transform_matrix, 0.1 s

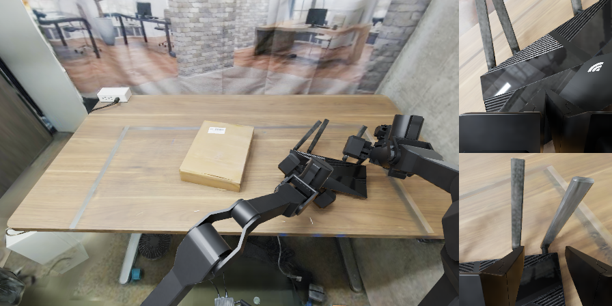R 502 -416 113, 70 -22 -68, -39 -92 -10, 39. L 479 -231 44, 77 -40 -49, -60 -70 -38, 0. Camera 23 19 639, 68 2 -73, 1 -100 -2
right matrix: 0.603 -0.389 0.696 0.502 -0.332 -0.916 -0.224 -0.416 0.725 -0.096 -0.682 0.113; gripper: 0.039
left matrix: 0.186 -0.604 0.775 0.479 -0.591 -0.698 -0.403 -0.231 0.785 -0.383 -0.487 0.044; gripper: 0.000

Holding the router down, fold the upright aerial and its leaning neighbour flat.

right matrix: 0.606 -0.385 0.695 0.509 -0.331 -0.918 -0.220 -0.418 0.723 -0.097 -0.684 0.116; gripper: 0.040
left matrix: 0.189 -0.602 0.776 0.479 -0.589 -0.702 -0.400 -0.231 0.785 -0.382 -0.487 0.037
